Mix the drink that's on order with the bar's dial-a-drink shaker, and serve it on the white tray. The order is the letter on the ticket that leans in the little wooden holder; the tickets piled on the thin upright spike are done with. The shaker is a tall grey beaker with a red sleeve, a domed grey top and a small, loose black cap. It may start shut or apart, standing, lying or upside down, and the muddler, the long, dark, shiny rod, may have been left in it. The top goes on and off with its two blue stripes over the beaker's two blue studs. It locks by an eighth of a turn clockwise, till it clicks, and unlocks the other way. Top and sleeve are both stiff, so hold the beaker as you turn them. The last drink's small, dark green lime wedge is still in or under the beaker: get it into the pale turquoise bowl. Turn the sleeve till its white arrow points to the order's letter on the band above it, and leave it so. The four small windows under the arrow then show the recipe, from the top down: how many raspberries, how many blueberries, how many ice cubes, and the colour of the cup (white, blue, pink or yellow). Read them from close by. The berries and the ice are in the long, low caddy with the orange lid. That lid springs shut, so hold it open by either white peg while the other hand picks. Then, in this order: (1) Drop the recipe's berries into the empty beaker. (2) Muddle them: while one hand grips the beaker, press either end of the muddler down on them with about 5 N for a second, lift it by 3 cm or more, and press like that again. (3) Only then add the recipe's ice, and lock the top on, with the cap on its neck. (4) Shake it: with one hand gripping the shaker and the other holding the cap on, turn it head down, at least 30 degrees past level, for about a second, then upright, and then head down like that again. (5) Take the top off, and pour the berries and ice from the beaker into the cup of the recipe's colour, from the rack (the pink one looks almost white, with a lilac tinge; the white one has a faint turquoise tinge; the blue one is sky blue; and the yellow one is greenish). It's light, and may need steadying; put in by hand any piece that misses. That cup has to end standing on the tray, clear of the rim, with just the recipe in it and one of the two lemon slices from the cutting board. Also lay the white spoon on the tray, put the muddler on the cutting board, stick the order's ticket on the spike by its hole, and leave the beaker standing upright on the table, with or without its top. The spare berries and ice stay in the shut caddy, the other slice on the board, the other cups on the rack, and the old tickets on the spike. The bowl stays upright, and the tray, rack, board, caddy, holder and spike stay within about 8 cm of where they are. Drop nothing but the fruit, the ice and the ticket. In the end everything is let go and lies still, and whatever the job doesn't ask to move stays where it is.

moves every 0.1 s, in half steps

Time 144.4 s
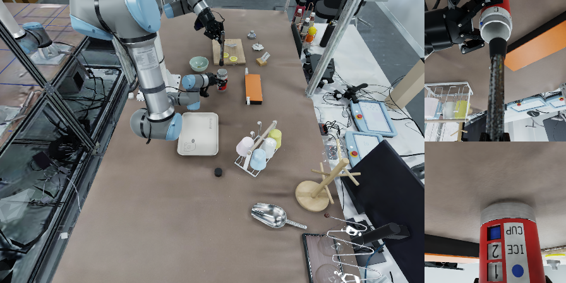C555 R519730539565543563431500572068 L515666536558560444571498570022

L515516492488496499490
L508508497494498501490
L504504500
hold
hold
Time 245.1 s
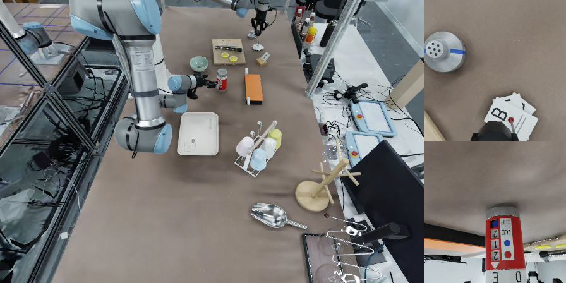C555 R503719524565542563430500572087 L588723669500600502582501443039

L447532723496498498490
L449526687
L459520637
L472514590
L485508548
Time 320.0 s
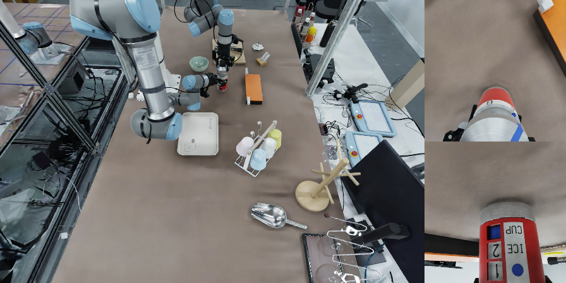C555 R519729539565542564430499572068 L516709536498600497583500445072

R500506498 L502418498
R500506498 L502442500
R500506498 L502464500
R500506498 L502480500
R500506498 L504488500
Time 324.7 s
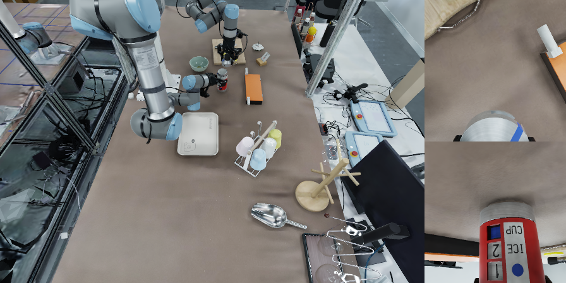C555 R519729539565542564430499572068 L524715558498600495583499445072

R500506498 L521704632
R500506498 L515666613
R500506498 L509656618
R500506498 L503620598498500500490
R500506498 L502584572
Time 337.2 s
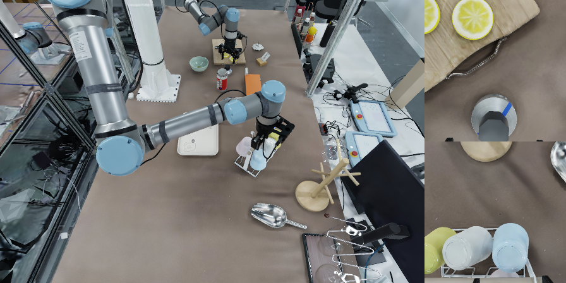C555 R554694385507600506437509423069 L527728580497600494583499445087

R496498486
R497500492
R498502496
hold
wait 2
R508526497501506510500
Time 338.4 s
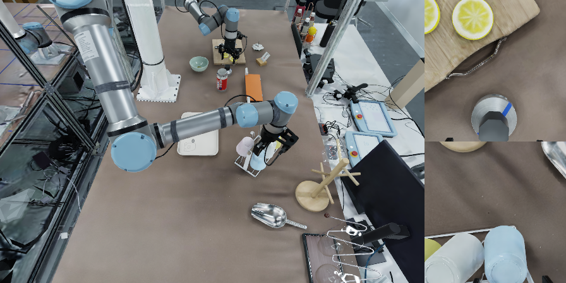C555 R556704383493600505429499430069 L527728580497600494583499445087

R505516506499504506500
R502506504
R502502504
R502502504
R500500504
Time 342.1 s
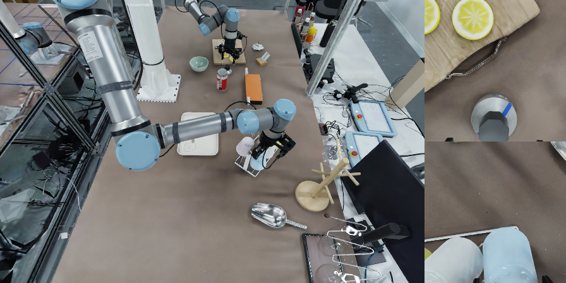C555 R555713384491599505428497430069 L527728580497600494583499445087

R498512500
R498524502
R498526502
R498522502500500500460
R498514502500500500460
R498508500500500500460
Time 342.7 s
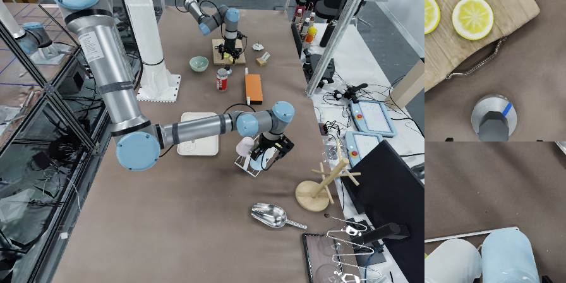C555 R555716384491599505428497431065 L527728580497600494583499445087

hold
R500502500500500500460
R500502500500500500460
R500502500500500500460
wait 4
R502476498504500504490
R504450496509500507490
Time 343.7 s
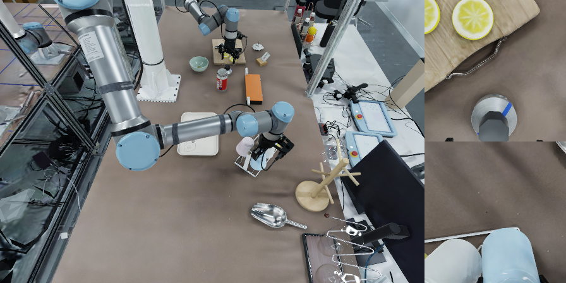C555 R555716384491599505428497430061 L527728580497600494583499445087

R507420493515500510490
R513394494519500512490
R516380496521500512490
R515372494521500512490
R515368494517500508490
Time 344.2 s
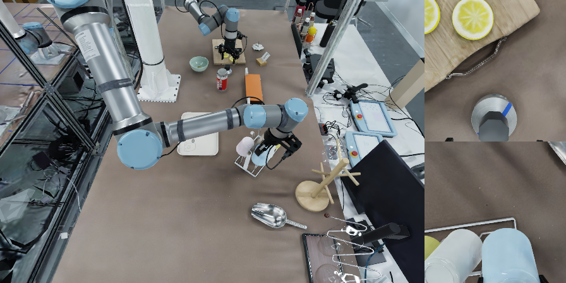C555 R556702383484598514428498431061 L527728580497600494583499445087

R515368492513500507490
R515366492508500503490
R515366492
R511398495
R510428497
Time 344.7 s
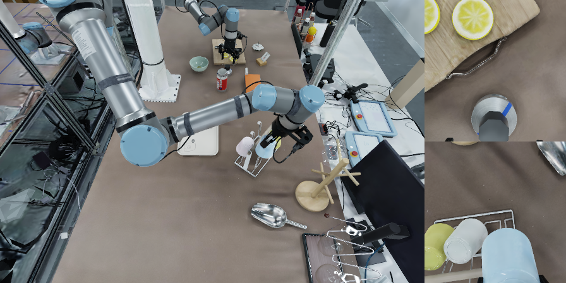C555 R558684381482597518428500431061 L527728580497600494583499445087

R506456499
R504476502
R504484502
R504490502
R504492502
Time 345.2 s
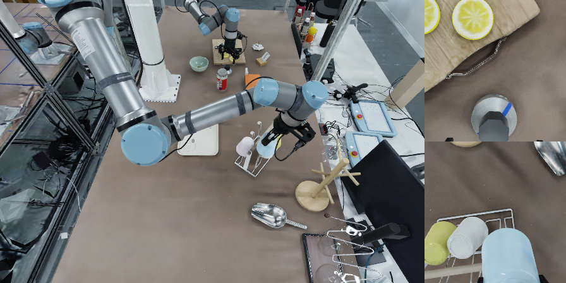C555 R558680381482597519428500431061 L527728580497600494583499445087

R504492502
R504494502
R504494502
R504494502
R502494502
R502494502
R502494502
R502494502
R502496502
R502496502
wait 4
R507498509498494498490
R522494536497478490490
R545488575491454477490
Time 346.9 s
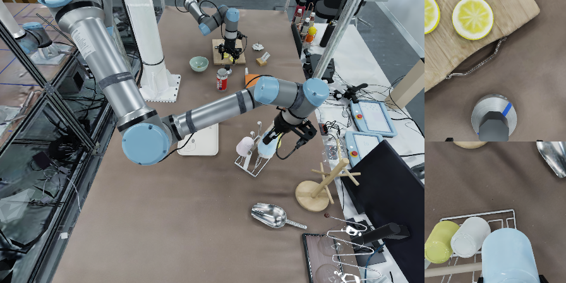C555 R559679383483597518430501428061 L527728580497600494583499445087

R569480629488426463490
R591468685486402447490
R603450738485382435490
R583456698488404447490
R578440731489400439490
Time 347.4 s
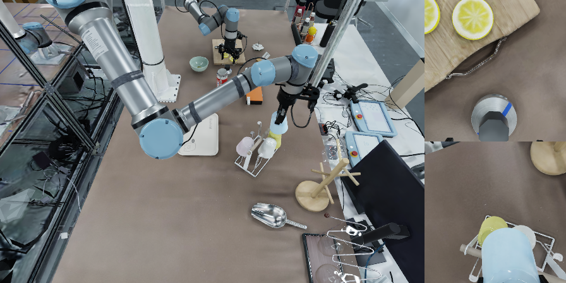C555 R572674408503600507472508404061 L527728580497600494583499445087

R569424758492398432490
R552436709496420446490
R542420733499418442490
R526412733501422441490
R515410724504428443490
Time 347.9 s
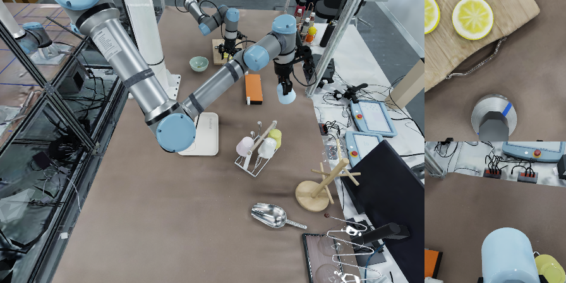C555 R581663442529595512520506402061 L527728580497600494583499445087

R505422687503442453490
R500444629502460468490
R497466579502476480490
R499484542501488490490
R498494522502494496490
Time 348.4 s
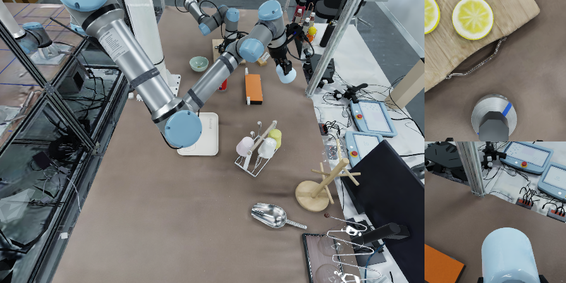C555 R581654461542589521540503408061 L527728580497600494583499445087

R499498512
R499500506
R498502504
R498504502
R498504502
R498504502
R498504502
R498504502
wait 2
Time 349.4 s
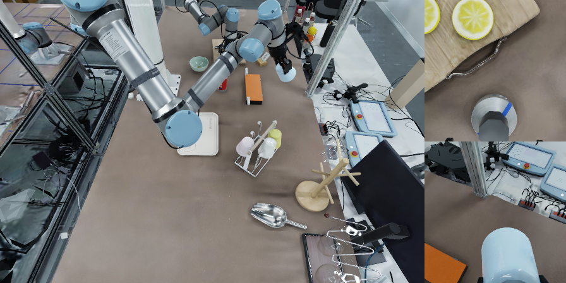C555 R581654462542588521541503409061 L527728580497600494583499445087

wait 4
R502502502500498498490
R504508514500496496490
R506518532501490492490
R508530553502486486490
R507542578504480481490
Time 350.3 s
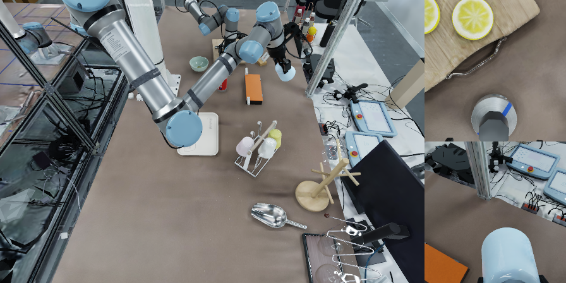C555 R581656466544587523544502410061 L527728580497600494583499445087

R506552602505474475490
R498560627509470471490
R491564648514466466490
R476566666520464464490
R462566679526462461490
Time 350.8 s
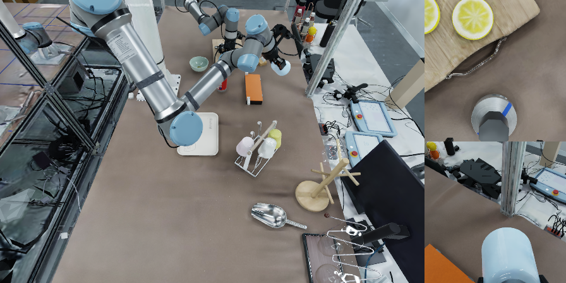C555 R581665485552578536558499419061 L527728580497600494583499445087

R443562690532462460490
R423558692536462460490
R405550690542464459490
R386542684548466460490
R370532672552470464490
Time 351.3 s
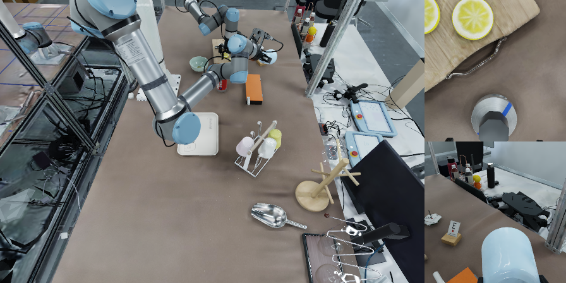C555 R569673514557556560573499431061 L527728580497600494583499445087

R359522655557472467490
R350514634557476473490
R346508612560480477490
R347502590558482483490
R353498569557486488490
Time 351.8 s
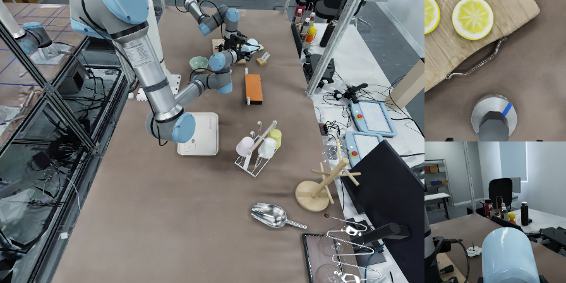C555 R547675534555527579581507442060 L527728580497600494583499445087

R363496550553488490490
R379496534548492495490
R396496520542494495490
R417496511534496498490
R440498505524496499490
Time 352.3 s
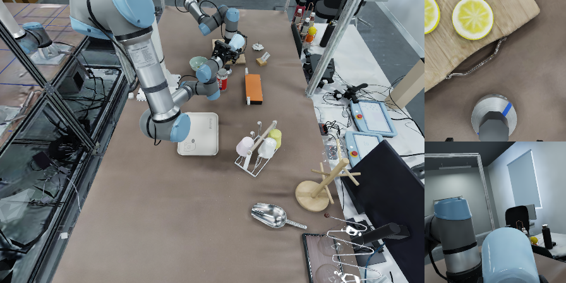C555 R529674540551505586584517449060 L527728580497600494583499445087

R462500502516498500490
R480500500508498501490
R490502501
R496502500
hold
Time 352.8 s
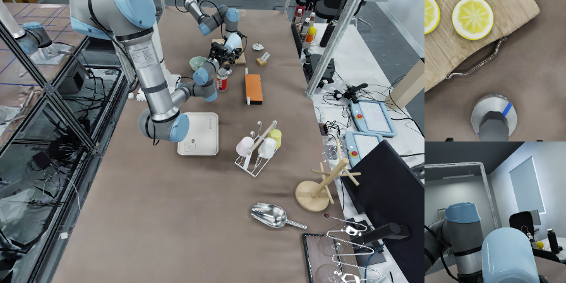C555 R526674540550501586585520450060 L527728580497600494583499445087

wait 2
L508470485498502500500
L527390453490502503500
L544278412482504504500
L543290421482502504500
L544208404476504505500
L530272430482502502500
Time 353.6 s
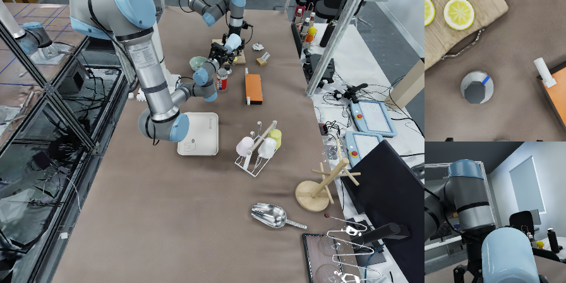C555 R526674540550501586585520451060 L533702570495599487583497444087

L522214425476504503500
L512282446482504500500
L500254450480506500500
L494286460482504500500
L493338473486504500500
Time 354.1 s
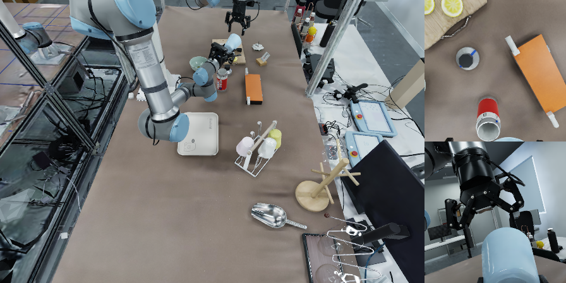C555 R526674540550501586585520451060 L534667561494597477581491442087

L494394483490502499500
L497440490
L500470496
L500484498
L500490500
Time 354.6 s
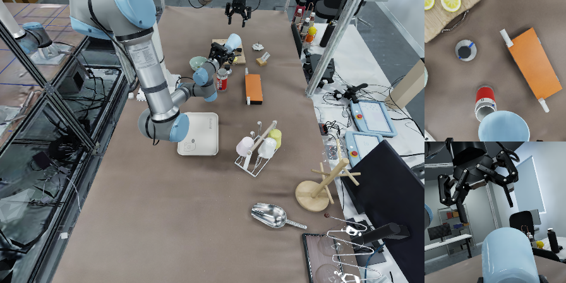C555 R526674540550501586585520451060 L533657560494596474581489442087

L502494500
L502494500
L502496500
L502496500
L502496500
L502496500
L502496500
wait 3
L496504482498502500500
L486516449492504501500
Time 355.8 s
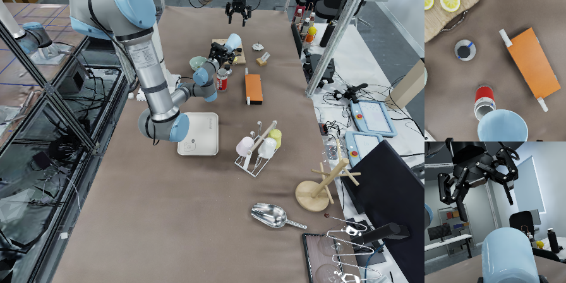C555 R526674540550501586585520451060 L534656559494596473581489442087

L480520432490504501500
L481520438490504501500
L485516455492502501500
L491510473
L494508487
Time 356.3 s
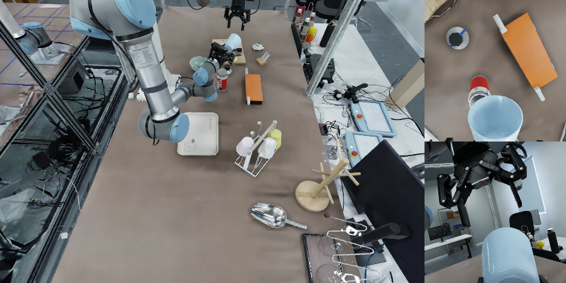C555 R526674540550501586585520451060 L532658552493595469580487442087

L495506493
L498506496
L498506498
L498506498
L498506498
L496506498
L498504500
L498504500
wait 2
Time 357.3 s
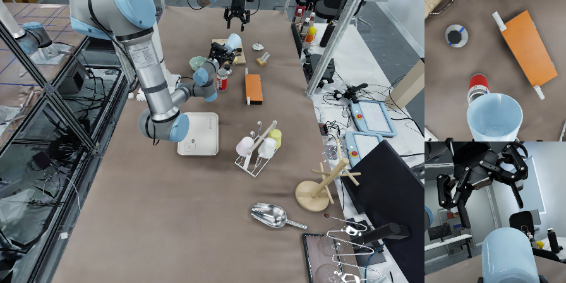C555 R526674540550501586585520451060 L531659551493595468580486442087

L499530490
L495584472
L492612463
L492598469
L493572477
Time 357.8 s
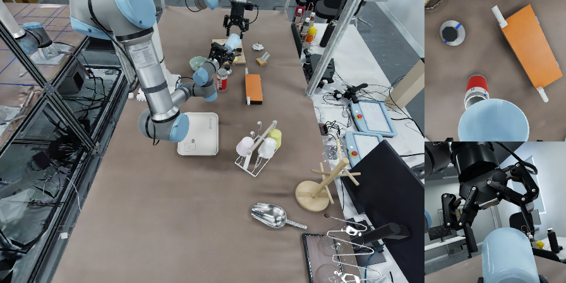C555 R526674540550501586585520451060 L531669547493595468580486442087

L495542489
L497522494
L498510498
L500504500
hold
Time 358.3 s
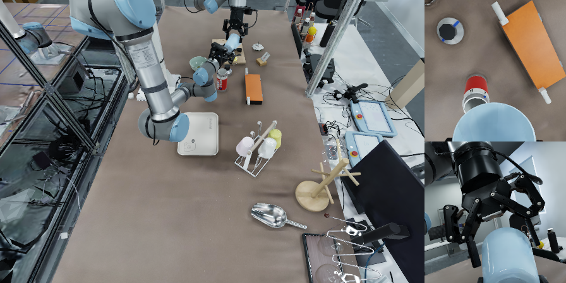C555 R526674540550501586585520451060 L530673546493595468580486442087

hold
hold
L500502500500500500460
L500502500500500500460
L500502500500500500460
hold
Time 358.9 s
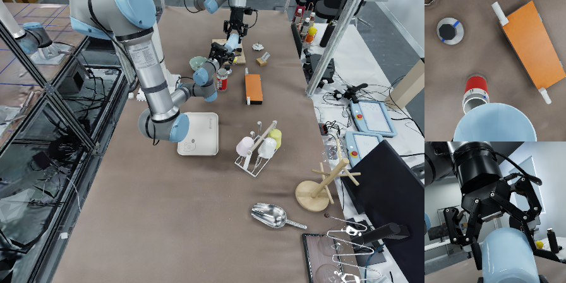C555 R526674540551501586584520450060 L530673546493595468580486442075

L500500500500500500460
L500500500500500500460
L500500500500500500460
hold
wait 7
R498500500500500500520
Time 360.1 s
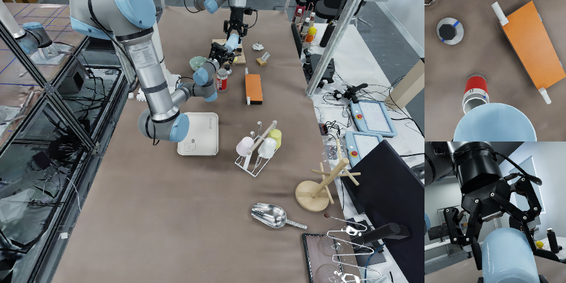C555 R526674540551501586584520450060 L530673546493595468580486442074

R498500500500500500520
R498500500500500500520
R498500500500500500520
R500500500500500500515
hold
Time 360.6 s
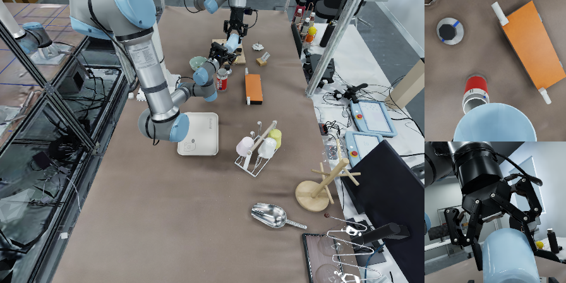C555 R526674540551501586584520450080 L530673546493595468580486442074

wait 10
R483502474
R453502423
R438498398
R446496412
R461494436
R478494464
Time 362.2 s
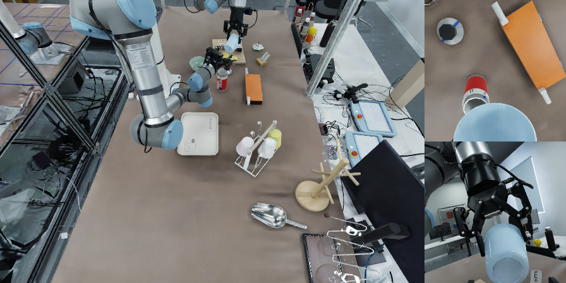C555 R519675529551501586584520450080 L530673546493595468580486442074

R488496481
R493496493
R496496496
R496496498
R498496500
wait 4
L500508504500504498490
L503528510499514490490
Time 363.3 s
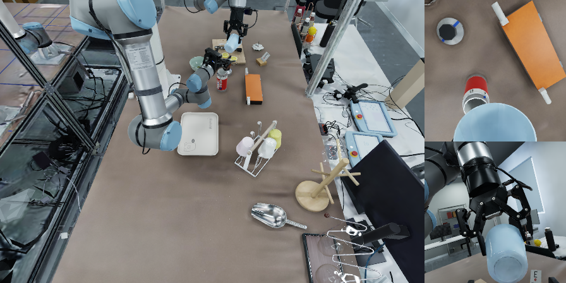C555 R518674527551501586584520450080 L530673546493595468580486441074

L506556521498530478490
L510588535496546462490
L511612547496562448490
L511630559495576438490
L506634568496584430490
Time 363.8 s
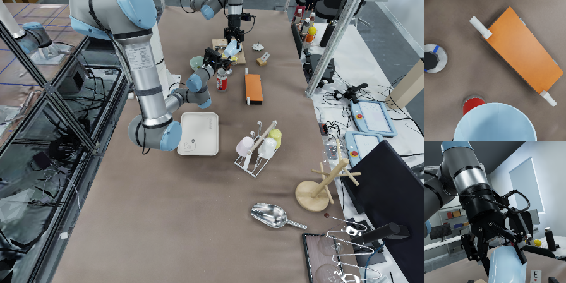C555 R518674527551501586584520450080 L532687552504594467558471424074

L500628572497588424490
L492614575499586422490
L488596574499580424490
L484574570500570430490
L485554560501558441490
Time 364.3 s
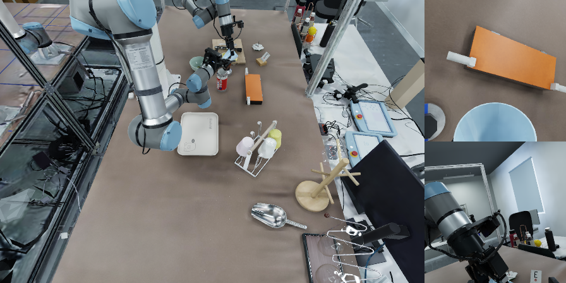C555 R518674527551501586584520450080 L531704563525588460507457410074

L487534548501542456490
L491520531501528472490
L494510519500516484490
L497504508499508490490
L498500502500504496490
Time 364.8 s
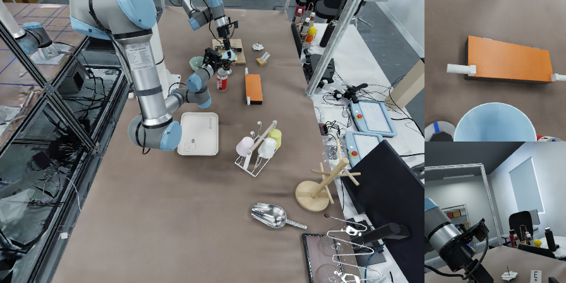C555 R518674527551501586584520450080 L530707568532584456487458410074

hold
hold
L500504496500504496490
L494520487500512486490
L487540473501524472490
L478566462503536455490
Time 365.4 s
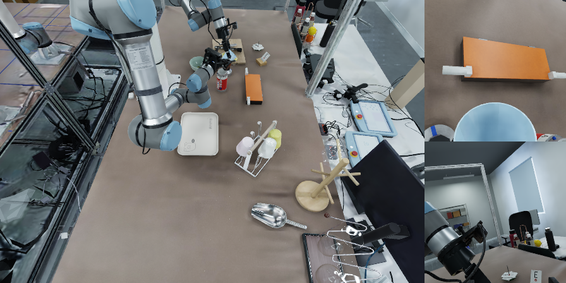C555 R518674527551501586584520450080 L529709566534582455480459411074

L463582454503546439490
L446594452506552427490
L429594458507552419490
L414590471509548416490
L404578487509542418490
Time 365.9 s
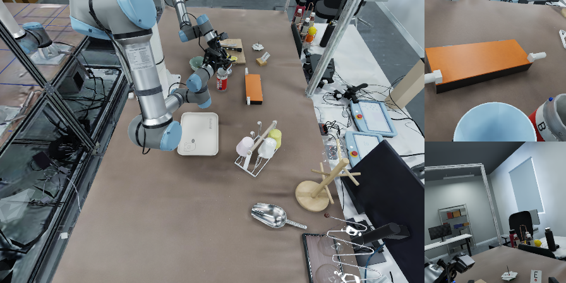C555 R518674527551501586584520450080 L521723559550568446445476420074

L404566505508534427490
L413552516507526439490
L432536520507516455490
L456524517505510471490
L473514511502504484490
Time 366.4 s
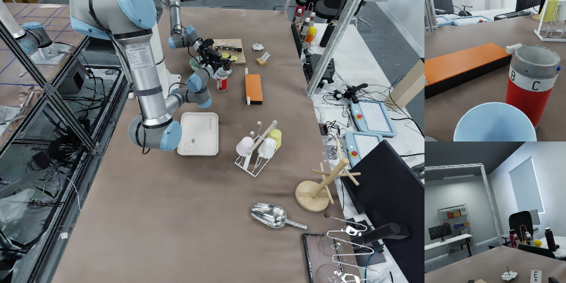C555 R518674527551501586584520450080 L509730560560554441431498428074

L487508508501502492490
L494504505
hold
hold
hold
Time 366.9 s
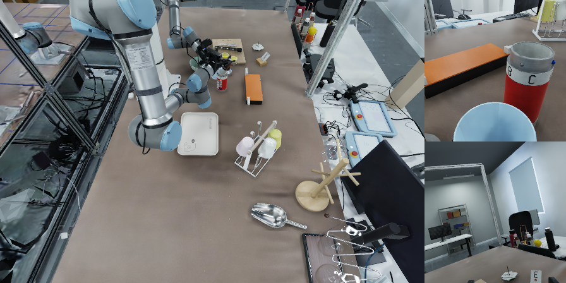C555 R518674527551501586584520450080 L508731561561552441431500428074

hold
L500504500
L500506500
L500508500
L500508498
L500506498
L500506498
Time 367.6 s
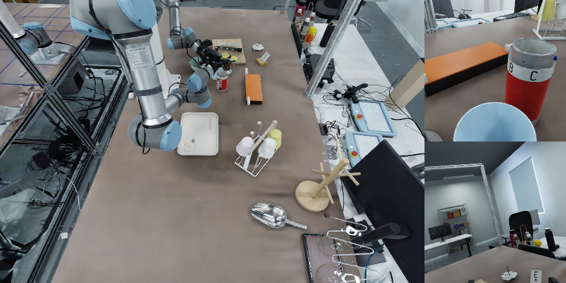C555 R518674527551501586584520450080 L508732561561552441431500428074

L500506498
L500506498
L500508496
L500508496
L500508496
